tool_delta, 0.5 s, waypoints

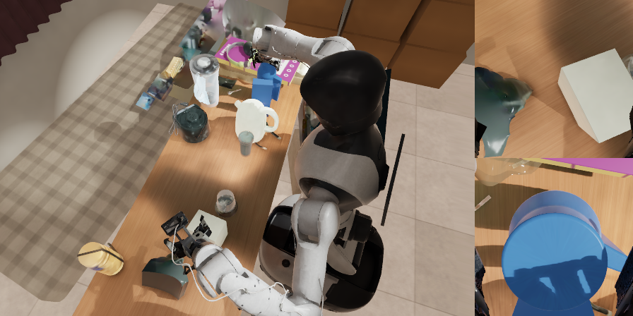R 142 926 1065, 13 88 47, 97 0 -25, 112. L -171 887 251, -52 61 60, 76 0 66, 120. Camera 1165, 0 86 51, 100 0 0

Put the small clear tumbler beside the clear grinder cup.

R500499481503500496501
